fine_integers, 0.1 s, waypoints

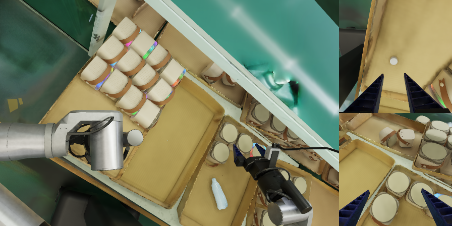R 413 -326 205, 72 22 -66, 32 -95 3, 103. L 254 213 187, 0 1 -100, 100 9 0, 42. Camera 211 297 1003, 24 -32 -92, 27 -88 38
41275,-32554,20481,-27357,-4627,-12384,10340,25377,21284,18679,-21165,-23175,-130,4220

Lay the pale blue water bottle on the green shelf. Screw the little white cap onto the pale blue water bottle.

39987,-32848,20034,-27590,-4939,-11742,10340,25380,21305,18249,-21273,-23123,57,4205
